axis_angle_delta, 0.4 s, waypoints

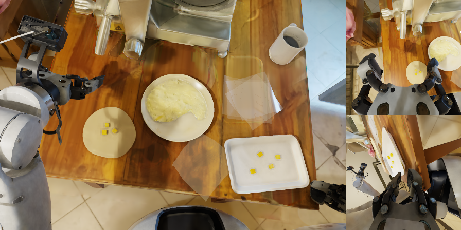R 207 -258 26, 54 61 -58, -37 -44 -82, 16. L 451 346 184, 77 -20 -60, -27 -96 -2, 120. Camera 151 197 698, 36 -12 -93, -4 -99 11

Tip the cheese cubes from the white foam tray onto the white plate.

right position: 0.9 0.9 -0.8; rotation: 0.65 -0.58 -0.50 0.2; gripper: 1.6
